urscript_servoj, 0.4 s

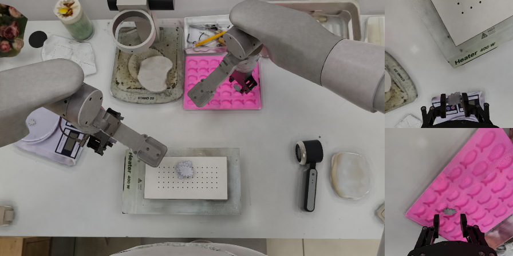R joints 88 19 -117 -71 12 8 63, 468 -94 44, 0 0 -100, 75 66 0, 34. L joints -109 54 121 -122 -16 34 -66, 308 191 153, 0 1 -100, -89 45 1, 26. Camera 146 -9 878, 24 4 -97, 0 -100 -4
servoj([1.5330, 0.3400, -2.0368, -1.2387, 0.2093, 0.1320, 1.0966]) # right
rq_move(134) # right
servoj([-1.9101, 0.9367, 2.1196, -2.1249, -0.2811, 0.5989, -1.1579]) # left
rq_move(163) # left

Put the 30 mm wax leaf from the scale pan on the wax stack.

rq_move(135) # right
servoj([-1.9457, 0.7764, 2.0475, -2.1996, -0.4517, 0.7822, -1.0936]) # left
rq_move(186) # left
